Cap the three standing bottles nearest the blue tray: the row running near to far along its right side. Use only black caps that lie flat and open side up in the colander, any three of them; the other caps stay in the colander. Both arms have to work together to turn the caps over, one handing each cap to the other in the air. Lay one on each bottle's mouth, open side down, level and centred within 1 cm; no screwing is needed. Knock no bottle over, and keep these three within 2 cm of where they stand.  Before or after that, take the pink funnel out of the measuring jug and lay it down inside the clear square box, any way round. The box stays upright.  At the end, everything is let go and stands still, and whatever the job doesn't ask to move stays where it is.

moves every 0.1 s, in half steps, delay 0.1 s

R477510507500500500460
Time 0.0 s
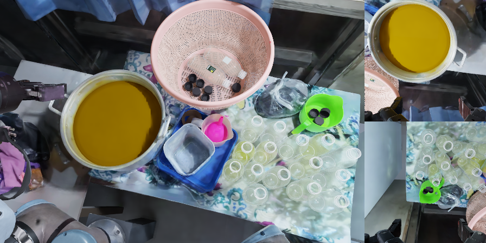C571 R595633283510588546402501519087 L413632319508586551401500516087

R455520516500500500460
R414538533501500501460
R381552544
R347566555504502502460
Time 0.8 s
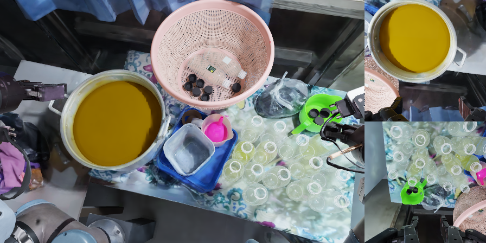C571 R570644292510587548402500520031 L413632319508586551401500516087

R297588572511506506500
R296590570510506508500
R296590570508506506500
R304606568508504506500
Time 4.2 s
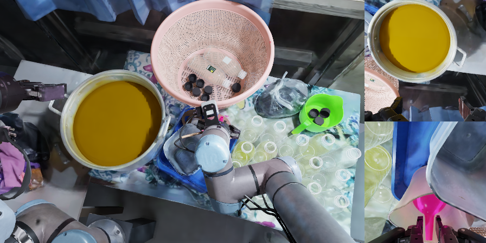C571 R513715319512585551405495530022 L413632319508586551401500516087

R501504501
hold
hold
hold
R500500500499500501478
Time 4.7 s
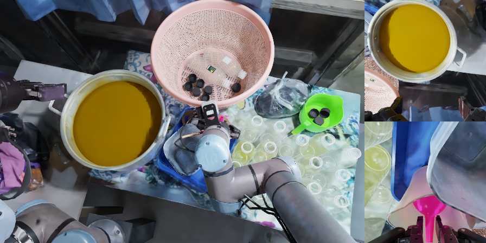C571 R513716319512585551405495530022 L413632319508586551401500516087

R500500500499500501478
R500500500500500500478
hold
R496482493514500495486
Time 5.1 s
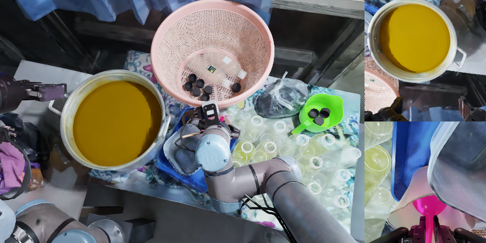C571 R513716319512585551405495530014 L413632319508586551401500516087

R492464485527500488486
R486438475542500481486
R483416470552500477490
R483388472542500481490
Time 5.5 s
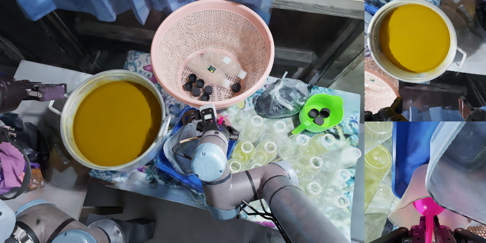C571 R513714318514581557405496529014 L413632319508586551401500516087

R487368477532500487490
R487344482516500494490
R488330487506500500490
R466340477488492511490
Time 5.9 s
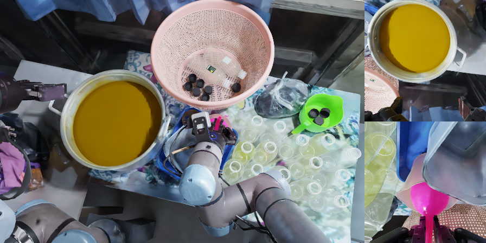C571 R511698315520569569404499529014 L413632319508586551401500516087

R446356465474486519490
R417400448462476527490
R397438435456468532490
R390496427462468529490
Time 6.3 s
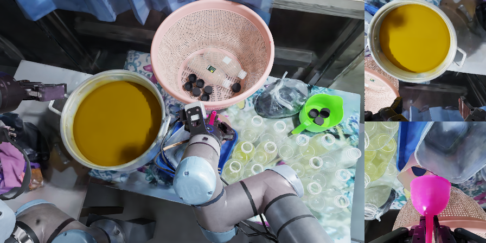C571 R505682312512576564403495524014 L413632319508586551401500516087

R391544426469470526490
R418592443481478518490
R442630461488484511490
R467648476493492507490
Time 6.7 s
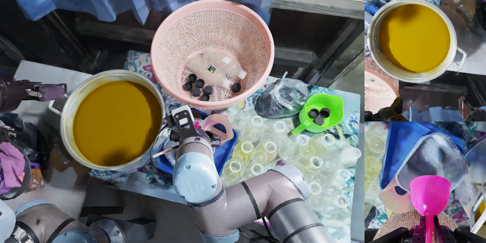C571 R493685304496585553402487513014 L413632319508586551401500516087

R482654486497496503490
R492638491
R496624493
R499598496
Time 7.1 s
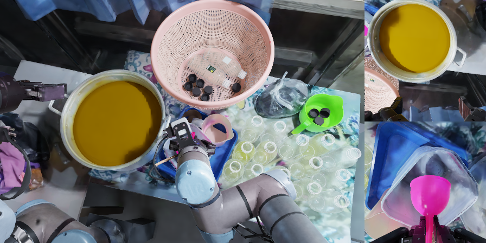C571 R490703302493585551402485511014 L413632319508586551401500516087

R499576496
R499550499
R499530499
R499516499
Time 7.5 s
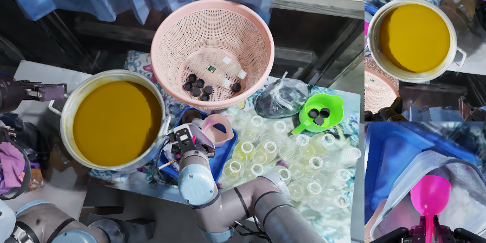C571 R490713302493585551402485511014 L413632319508586551401500516087

R499508499
hold
hold
hold
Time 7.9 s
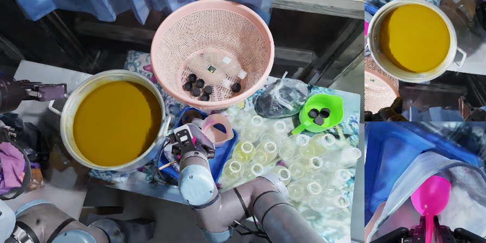C571 R490715302493585551402485511014 L413632319508586551401500516087

hold
hold
R501498501500500500514
R501498501500500500513
R501498501500500500513 L521510508500500500460
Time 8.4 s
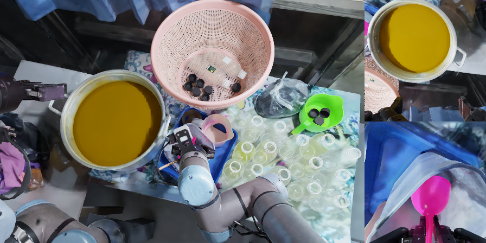C571 R489715301493585551402485511014 L413632319508586551401500516087

R501498501500500500513 L542520516500500500460
R502474493500500500508 L579540530496498501460
R502450487 L611558542491496502490
R502406476 L639574552483494502461
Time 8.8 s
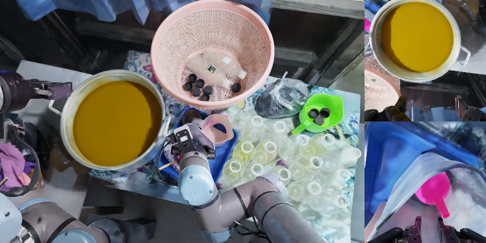C571 R490714301493586551402485511027 L417634321508586550401500516071

R504372466 L662584558477490502476
R510338458 L674592563470488503491
R516316453 L683592563466486504493
R553316460497502500525 L687594565460484504500
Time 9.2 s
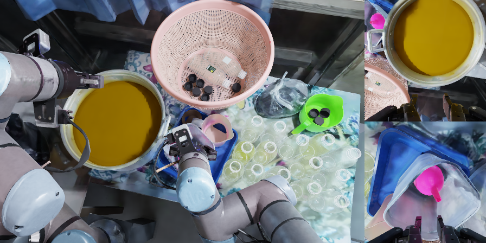C571 R490701298493586551402485511027 L435643327506590543401501512041

R588326471493504501525 L688596564456482505500
R633362492483510502525 L688596564452480506500
R665396509473516503525 L690598565450480508500
R687426521462526503513 L687602565449480506500
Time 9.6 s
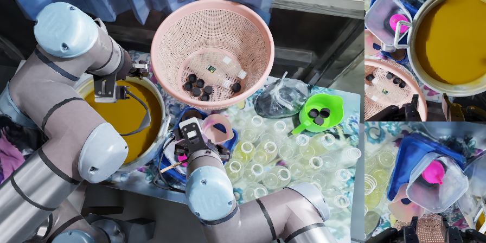C571 R497682294493587550402486512038 L455653334502596529400501506040

R701444530452532504500 L685606563450480505500
R708454532445536502500 L676620559453480505500
R712458534440540503500 L666632557456480505500
R714462535440538503500 L646654550459482505500
